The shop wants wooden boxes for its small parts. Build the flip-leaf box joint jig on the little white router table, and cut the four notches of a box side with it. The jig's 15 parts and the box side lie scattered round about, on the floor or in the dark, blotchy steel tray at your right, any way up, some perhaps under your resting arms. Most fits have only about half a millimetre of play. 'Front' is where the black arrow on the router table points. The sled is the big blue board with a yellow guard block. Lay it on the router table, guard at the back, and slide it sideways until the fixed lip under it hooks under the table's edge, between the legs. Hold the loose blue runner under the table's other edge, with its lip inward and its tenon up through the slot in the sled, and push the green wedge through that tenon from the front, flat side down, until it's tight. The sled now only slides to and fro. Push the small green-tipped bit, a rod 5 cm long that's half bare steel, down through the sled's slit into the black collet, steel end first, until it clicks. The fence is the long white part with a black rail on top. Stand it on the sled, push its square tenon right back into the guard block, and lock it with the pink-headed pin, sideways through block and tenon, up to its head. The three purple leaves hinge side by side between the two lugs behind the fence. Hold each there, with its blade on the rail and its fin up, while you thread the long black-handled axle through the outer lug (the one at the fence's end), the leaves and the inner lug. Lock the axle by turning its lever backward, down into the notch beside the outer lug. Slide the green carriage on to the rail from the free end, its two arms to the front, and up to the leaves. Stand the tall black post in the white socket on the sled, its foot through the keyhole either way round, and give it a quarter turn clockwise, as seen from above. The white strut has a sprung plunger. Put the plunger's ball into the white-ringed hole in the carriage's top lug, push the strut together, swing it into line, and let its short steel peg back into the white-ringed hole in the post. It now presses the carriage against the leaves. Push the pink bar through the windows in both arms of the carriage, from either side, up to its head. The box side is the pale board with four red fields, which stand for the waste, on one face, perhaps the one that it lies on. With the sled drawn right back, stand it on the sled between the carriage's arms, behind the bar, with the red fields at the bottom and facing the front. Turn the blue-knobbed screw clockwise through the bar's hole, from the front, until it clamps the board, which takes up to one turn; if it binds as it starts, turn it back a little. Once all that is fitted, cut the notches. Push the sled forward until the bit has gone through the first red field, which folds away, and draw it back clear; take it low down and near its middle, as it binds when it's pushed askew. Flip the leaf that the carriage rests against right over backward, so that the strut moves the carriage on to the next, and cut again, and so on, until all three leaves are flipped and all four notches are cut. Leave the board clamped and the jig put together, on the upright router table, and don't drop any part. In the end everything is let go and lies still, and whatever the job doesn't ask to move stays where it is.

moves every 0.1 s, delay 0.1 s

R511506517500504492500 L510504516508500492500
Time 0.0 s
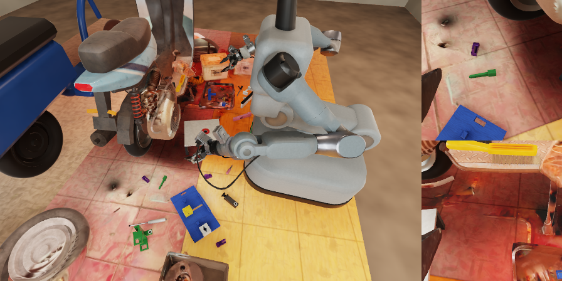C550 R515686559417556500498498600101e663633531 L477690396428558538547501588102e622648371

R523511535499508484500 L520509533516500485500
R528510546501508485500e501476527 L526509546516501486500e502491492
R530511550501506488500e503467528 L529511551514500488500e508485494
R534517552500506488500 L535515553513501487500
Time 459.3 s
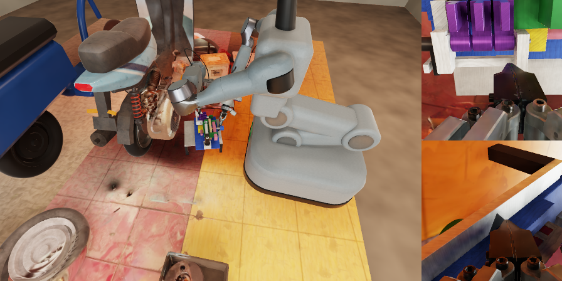C550 R516756489472566431506429430000e568635588 L485728495500600500509500400000e477630409

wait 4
R497501500 L499500501500500500518
R495501500 L500500501500500500518
R494501500 L500500500500500500515
R495500500 L501500500500501500505e495485505
R495499500 Le494482506
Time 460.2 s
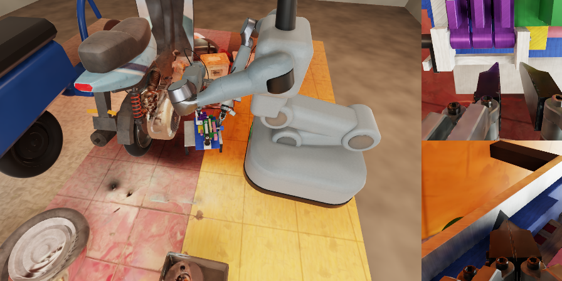C550 R514757489472567431506429430000e568635588 L486728496501600500509500400017e476629409

R494497500 L497499499
R491496500
R491496500
R489497500
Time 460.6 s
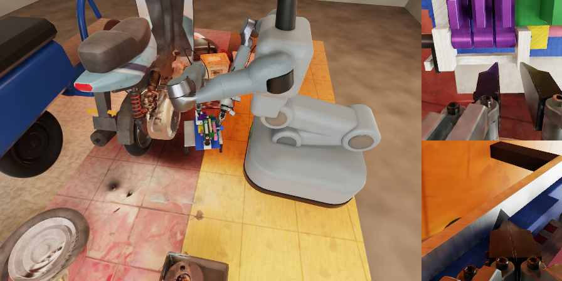C550 R514757489473567431505429430000e567635588 L485728495501600500508500400018e475625411

R487497499 Le496485505
R485496499 Le496485505
R484496500 L497500499
R484496500
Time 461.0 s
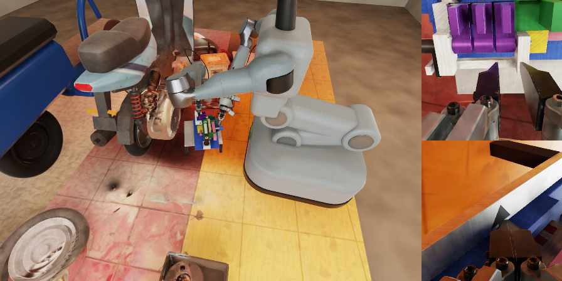C550 R512757489473567431505429430000e566636588 L485728496500600500508500400018e474623412

R485497500
R485497500
R484496500
R484496500 Le498491503
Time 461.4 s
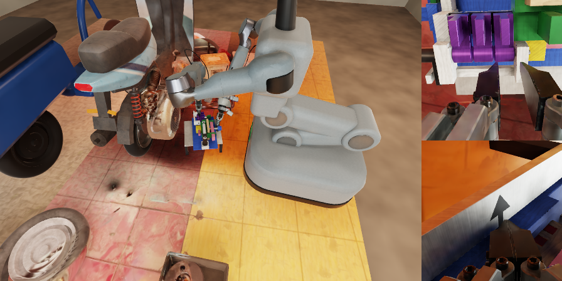C550 R510757489473567431505429430000e565636587 L485728496500600500508500400018e474622412

R484496500 Le498491503
R485497500
R485497500
R485496501
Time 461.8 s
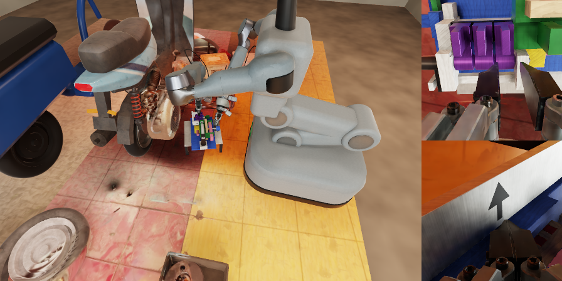C550 R507757488473567431505429430000e563637586 L485728496500600500508500400018e474620412

R484496501
R484496500
R484497500
R485497500
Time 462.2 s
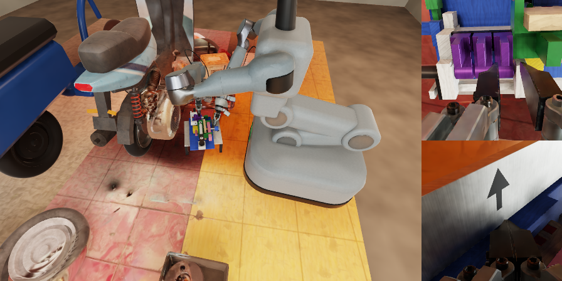C550 R505757488473567431505429430000e562637586 L485728496500600500508500400018e474620412

R485496501
R487496501
R489496501
R491497501
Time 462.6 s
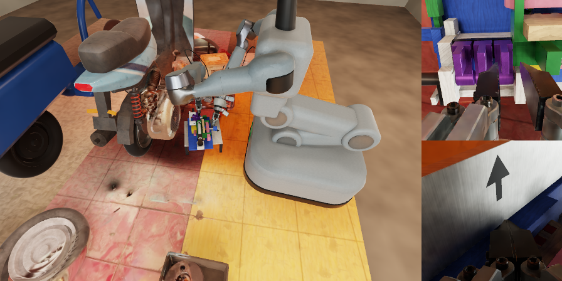C550 R504757488473567431506429430000e562637586 L485728496500600500508500400018e474620413

R491497501
R491497501
R491497501
R491497501
R492497501
R492497501 L501505500500499499500
R492497501 L501510500
R492497501 L501510499500498499500
R492497501 L501508499
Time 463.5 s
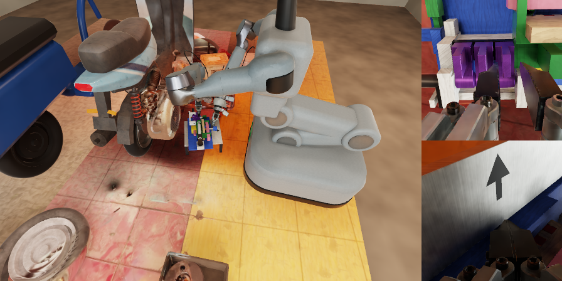C550 R504757488473567431506429430000e562637586 L485731496501600500510500400018e474621413

R492497501 L501507500
R492497501 L501508499
R492497501 L501508499
R492497501 L501505499
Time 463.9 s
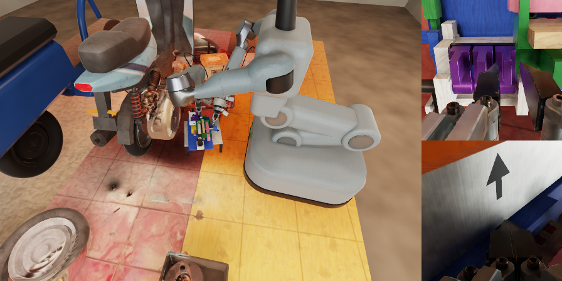C550 R503757488473567431506429430000e562637586 L485733496501600500511500401018e475623413

R494497500 L501505500
R495498500 L501506500
R496498500 L501505499
R497498500 L501502499
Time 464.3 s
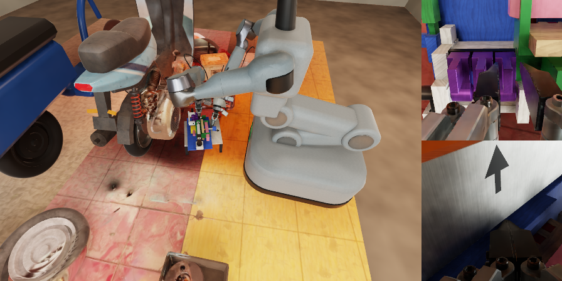C550 R502757488473567431506429430000e561637586 L485735496501600500511500401018e475624413

R497499500
R497499500
R497499500
R498499500
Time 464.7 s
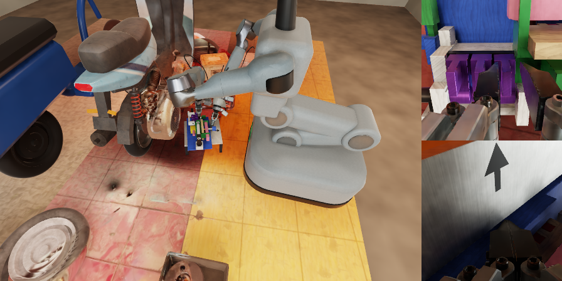C550 R502757488472566431506429430000e562637586 L485735496501600500511500401018e475624413

R498499500
R498499500
hold
R510495506500500500505 L500500500500500500495
R520492511499499499500 L500500500500500500495
R525493510 L500500500500500500492
R529502500500498497500 L500500500500500500493
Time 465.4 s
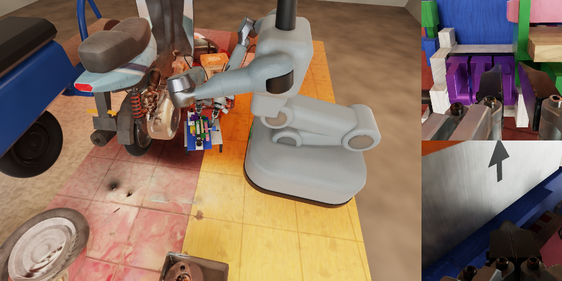C550 R504753493471566431506429430000e565635588 L485735496502600500510500401012e475624413

R528506494 L500500500500500500494
R526508492 L501500500500500500495
R524508494500499498500 L501501499500500500495
R522507495 L501501499500500500495
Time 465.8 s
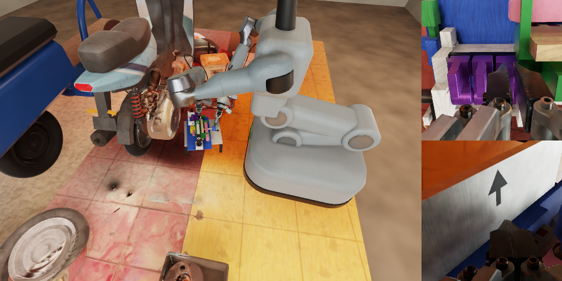C550 R509754491471566431507429430000e567634588 L485735496501600500510500401007e475624413

R521506496 L501500499500500500495
R519506496 L501500499500500500505
R518506496
R519506496500499498500
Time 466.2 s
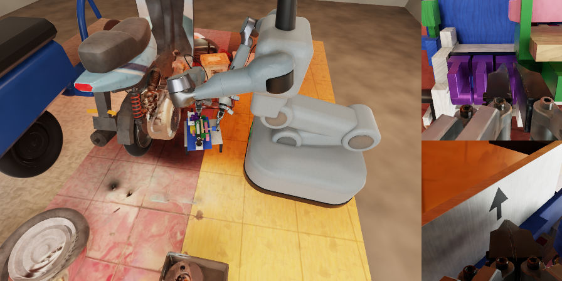C550 R511755490471566431507429430000e568635588 L485735496501600501510500401007e475624413

R518506496
R517505496
R514504497
R513503497
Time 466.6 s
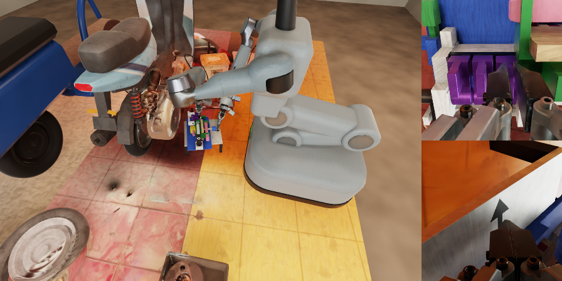C550 R513756490470566431507429430000e568635588 L485735496501600501510500401007e475624413

R513503498
R513503498
R509503498
R505502499
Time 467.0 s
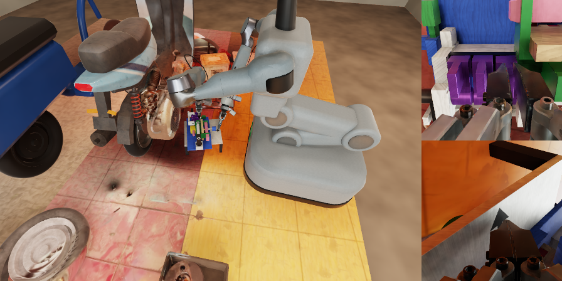C550 R515757490472566431506429430000e568635588 L485735496501600501510500401007e475624413

R503501499
R502500499
hold
L496497500499501501500
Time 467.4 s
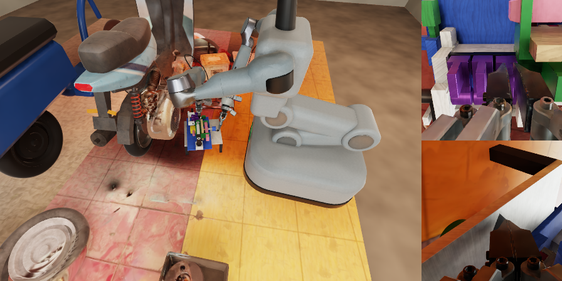C550 R516757489472566430506429430000e568635588 L485735496501600501510500401007e475624413

L492493500499501502500
L487491500499500503500
L485490500500500504500
L483492500500500504500
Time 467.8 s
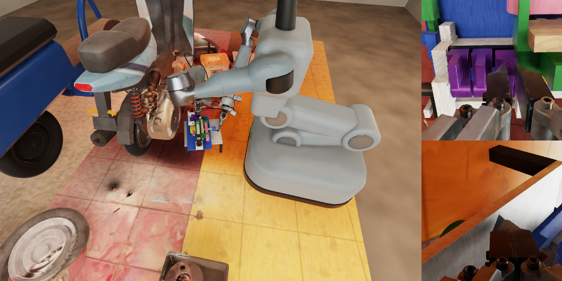C550 R516757489472566431506429430000e568635588 L483733495499600499509499400007e474622414

L482493499500500504500
L480496499500499505500
L479497499500499505500
L478500498500499505500
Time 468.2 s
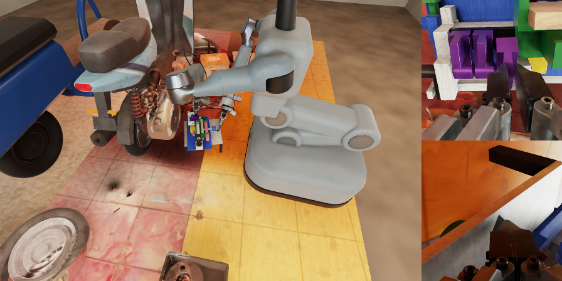C550 R516757489472566430506429430000e568635588 L480731495496600499509500400007e474620414

L475502498499499505500
L473505497499499506500
L473507497500499507500
L484508498500499504500
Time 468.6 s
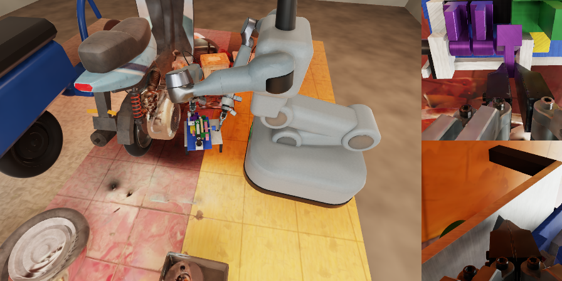C550 R516757489472566430506429430000e568635588 L472732495489599499509500400007e474620414

L488508499500500503500
L490507499
L495505499
L495505500500499502500
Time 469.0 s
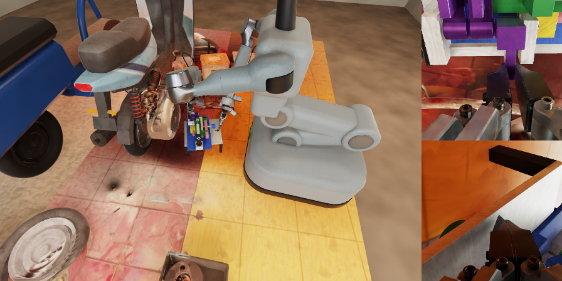C550 R516757489472566430506429430000e568635588 L469733494487599499509500400007e474620414

L495507500
L495507500e502510500
L495507500500500502500e503510499
L497506500
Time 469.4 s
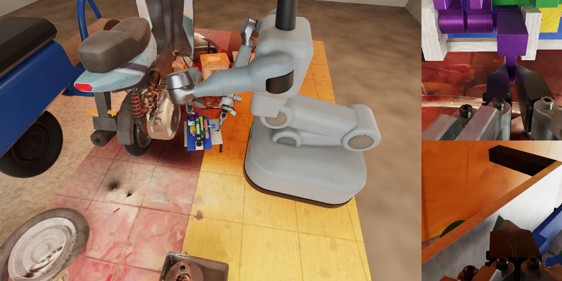C550 R516757489472566430506429430000e568635588 L467735494484599498510500400007e474622414

L499504501
L500502501
L500502501
L500502501
L500502501
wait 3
R500500501500501500490 L501501501500501500514
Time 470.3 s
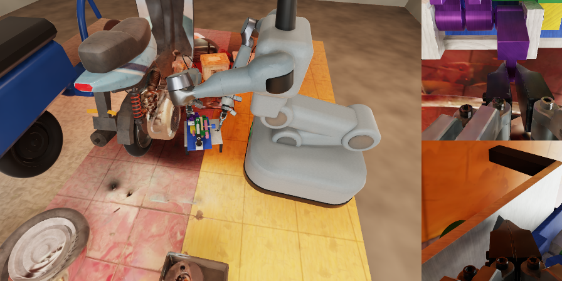C550 R516757489472566430506429430000e568635588 L466736494484599498510500401007e475623414

L501501501500501500509
L500500502500500500506
L498498503
L498498502
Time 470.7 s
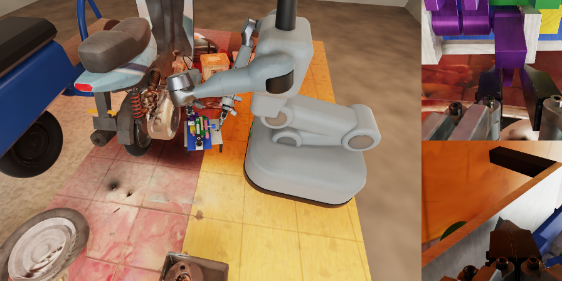C550 R516757489472566431506429430000e569635588 L467736494484599498510499400016e475623414

hold
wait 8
L503486501
L506471501
L503477502
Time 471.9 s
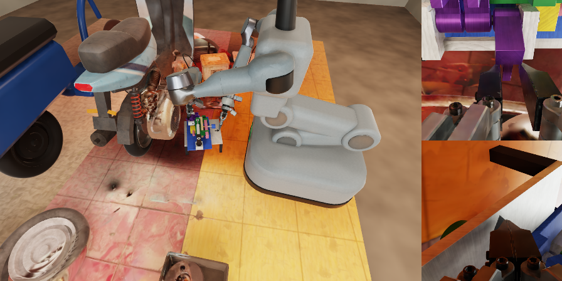C550 R516757489472566431506429430000e569635588 L468731494484599497510499401016e474621414

L501492501
L501501498
L501501498
L501501498
L500501498
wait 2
L501488488510498501485
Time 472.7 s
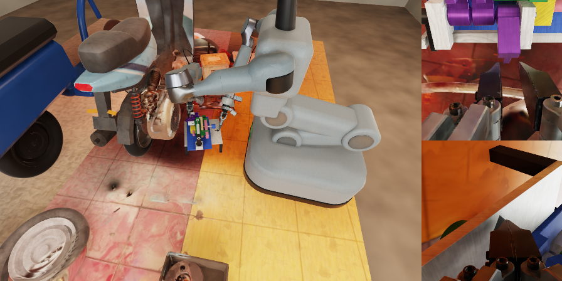C550 R516757489472566431506429430000e569635588 L468729494484599498510500400016e474619407

L501475478520495502485
L502497471522495502492
L507525478520497502500
L509549481514497500500
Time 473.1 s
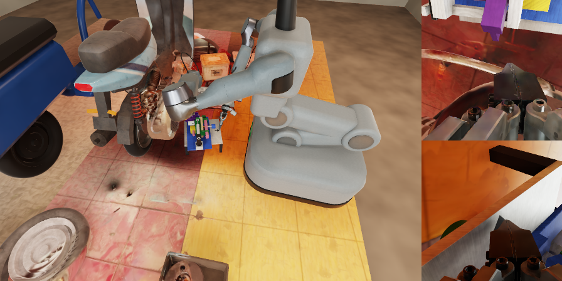C550 R516757489472566431506429430000e569635588 L466728485479594526516529406000e477621387

L505555491510498500500
L499546500506499500500
L496538501
L494524506
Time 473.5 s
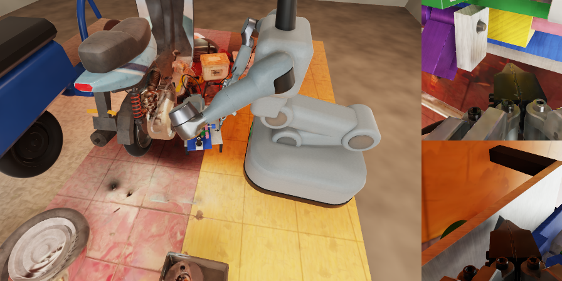C550 R516757489472566431506429430000e569635588 L466746484478591535518539410000e482631380

L496517505
L497508503
L499503502
hold
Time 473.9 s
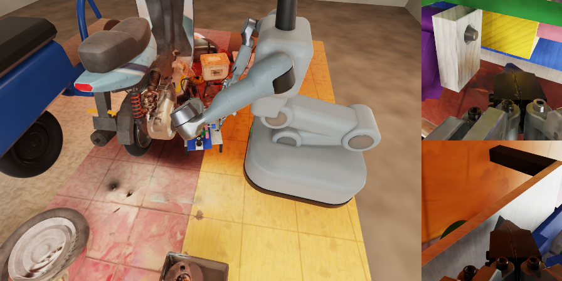C550 R516757489472566431506429430000e569635588 L466751485478591534518538409000e483634382

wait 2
L504499500501500500500
L507499499
L509500499
L510501500
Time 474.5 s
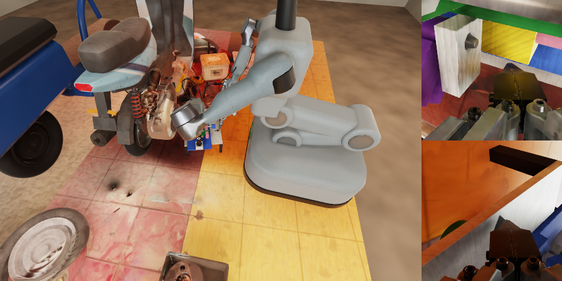C550 R516757489472566431506429430000e569635588 L467751485478591535518539410000e483634382

L510501500
L512502501
L515502501
L518502501
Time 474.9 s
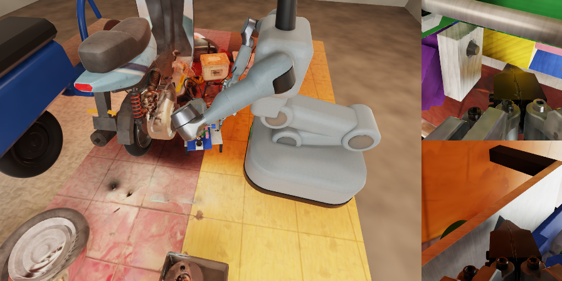C550 R516757489472566431506429430000e569635588 L468750485476590535519540410000e483635382

L521503501
L521503501
L522504501
L523504501500501497500
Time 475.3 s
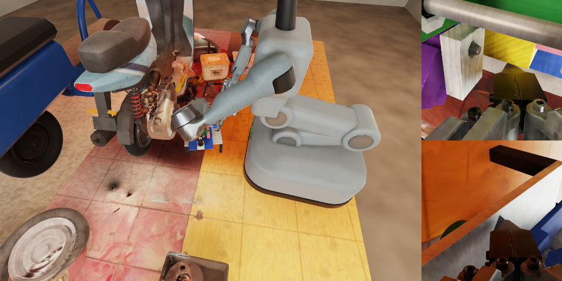C550 R516757489472566431506429430000e569635588 L471750486475590535519540410000e483635382

L524504501500501497500
L525505501500502497500
L525505500500502497500
L522505500499502497500
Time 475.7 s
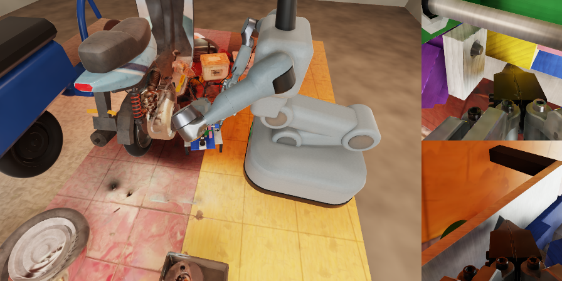C550 R516757489472566431506429430000e569635588 L474749486475590536519541411000e484636382

L521505499499502497500
L520505499499502497500
L521505499499502497500
L521505499e505509499
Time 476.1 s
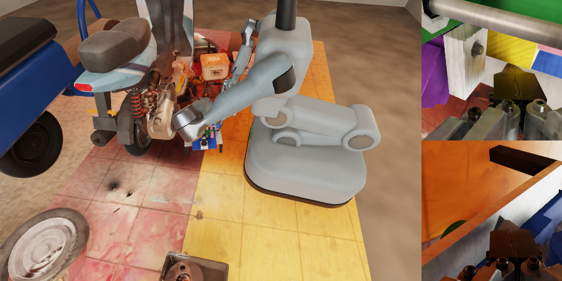C550 R516757489472566431506429430000e569635588 L476749487476590536519541411000e484636381

L519505499e505509498
L518506499499501497500
L516505499499501497500
L516505499499501497500
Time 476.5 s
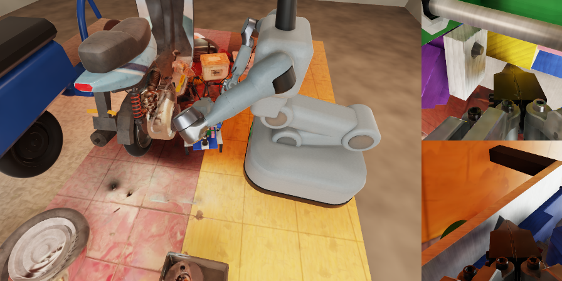C550 R516757489472566431506429430000e569635588 L477749487475590536518541411000e485638381

L516505499499501497500
L516505499499502497500
L516505499499502497500
L516505499499502497500
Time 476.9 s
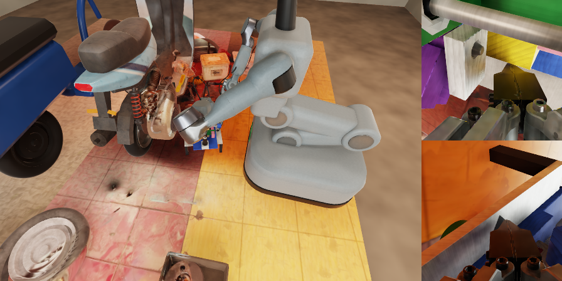C550 R516757489472566431506429430000e569635588 L477749487475590536519541411000e485638381

L518506499499502497500
L521506499499502497500
L521506499499502497500
L520506499499502497500
L518506499499502497500
L517506499499502496500
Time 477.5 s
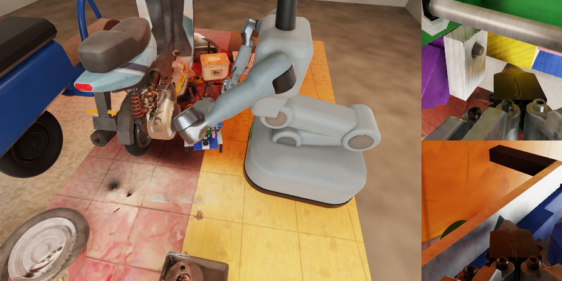C550 R516757489472566431506429430000e569635588 L478749487475590536518541411000e485638381

L517506499499502496500
L517506499499501497500
L517506499499501497500
L517506499499502497500
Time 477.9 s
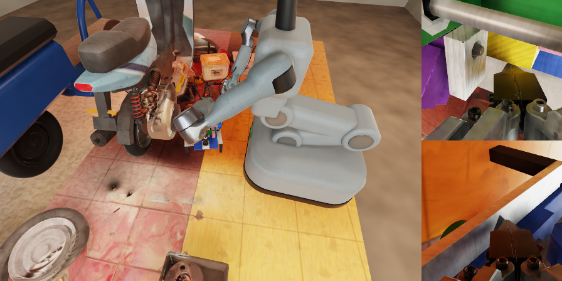C550 R516757489472566431506429430000e569635588 L478749487475590536519541411000e485638381

L517506499499502497500
L517506499499502497500
L507500499500501498500
L496495498500500500500
L502474493496501497500
L507454489492503495500
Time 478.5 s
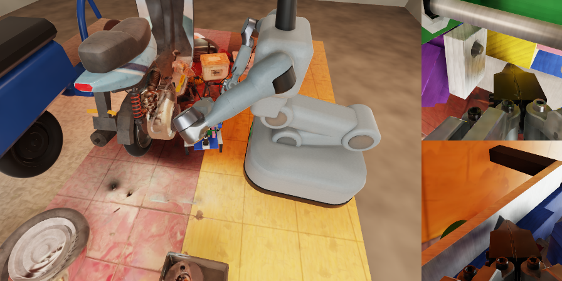C550 R516757489472566431506429430000e569635588 L479747484478592532520537409000e483635383

L506443510491505494500
L507445527488506493500
L505452543486508493500
L501461547485507492500
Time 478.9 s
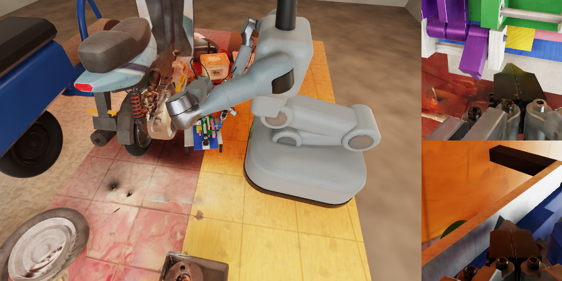C550 R516757489472566431506429430000e569635588 L485727491492598516514517402000e477625394

L496486534487505493500
L492507521489504494500
L493517505492501497500
L495516502
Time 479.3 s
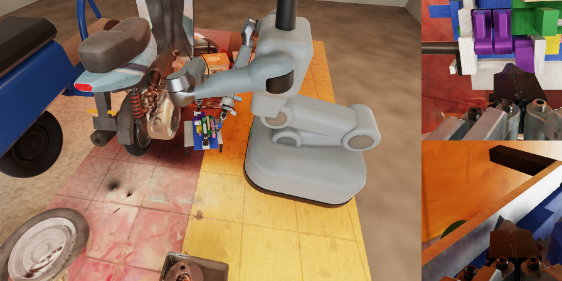C550 R516757489472566431506429430000e569635588 L485725502501600501508501400000e475622414

L498510497e500498503
L500504499e499495502
L498499500
L498499500
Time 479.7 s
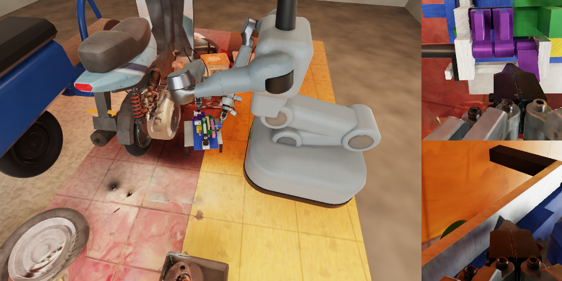C550 R516757489472566431506429430000e569635588 L484728501501600500508500400000e475623417

hold
R498500499 L499499500500499500518
R495500499 L499499500500499500518
R493500499 L499500500500500500515
R492501500 L500500500500500500505
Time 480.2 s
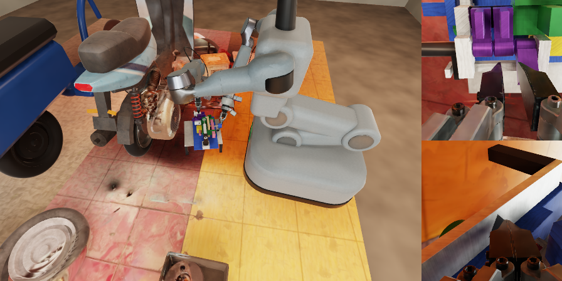C550 R515757489472566431505429430000e568635588 L484728501501600500509500400017e475622417

R493501500
R493500500 Le499494502
R493500501 Le498493502
R493499502
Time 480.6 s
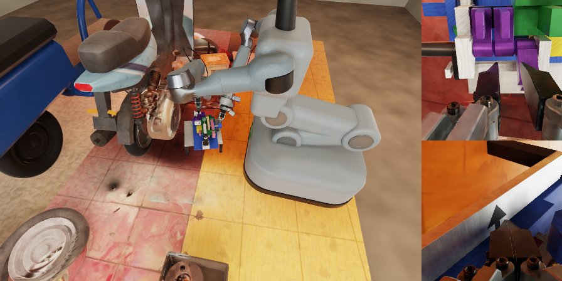C550 R513756489472566431505429430000e567636588 L484728501501600500509500400018e475622417

R493499501
R495499501
R494500501
R491499500
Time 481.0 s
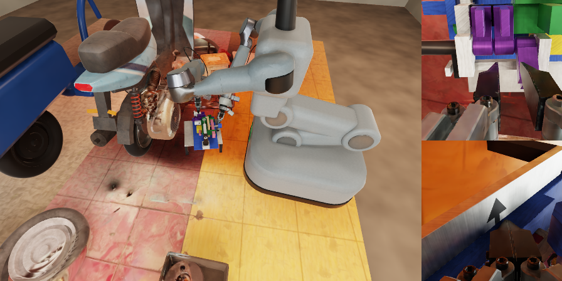C550 R512756489472566431505429430000e566636588 L484728501501600500509500400018e474621417

R489499500
R489499501
R487498501
R486498501
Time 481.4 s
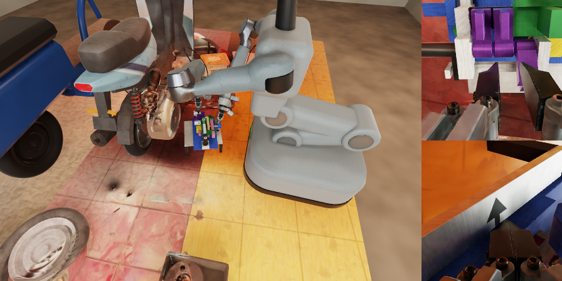C550 R511757488473567430505429430000e565636587 L484728501501600500509500400018e474621417

R484498501
R486498502
R486498502
R486498502
